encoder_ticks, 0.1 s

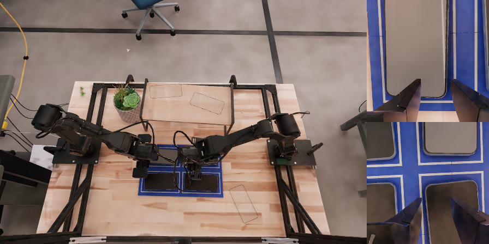R joints 10 114 81 -40 8 12, -54 -29 59, 8 30 -95, 100 -7 7, 28. L joints -11 89 48 -33 -6 -8, -42 161 44, 5 -27 -96, -100 5 -7, 28. Camera -308 11 1028, 42 -1 -91, 0 -100 1
2166,3351,2966,1592,2141,2189,28,1918,3060,2589,1667,1984,1962,28

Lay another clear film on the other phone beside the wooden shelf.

2125,3254,2962,1519,2135,2185,70,1952,3104,2652,1690,2000,1972,69
